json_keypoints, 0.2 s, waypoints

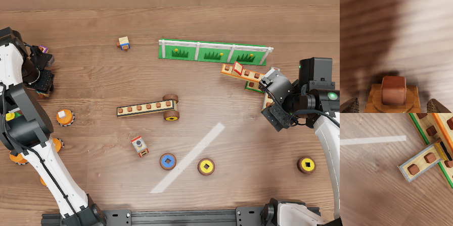R 294 -262 167, 36 4 -93, 62 -76 20, 78. L 426 451 20, 0 0 -100, -22 -98 0, 49. Camera 20 38 903, 33 -1 -94, -2 -100 0
{"right": {"points": [251.0, -266.8, 278.8, 263.8, -224.7, 156.9, 324.5, -298.7, 177.0]}, "left": {"points": [425.8, 450.9, 139.7, 418.2, 417.7, 19.6, 433.2, 484.9, 19.9]}}

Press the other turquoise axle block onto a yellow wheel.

{"right": {"points": [250.9, -267.1, 278.7, 263.6, -224.9, 156.8, 324.3, -298.9, 176.7]}, "left": {"points": [424.6, 449.6, 139.6, 417.3, 417.9, 19.5, 431.7, 482.1, 19.7]}}
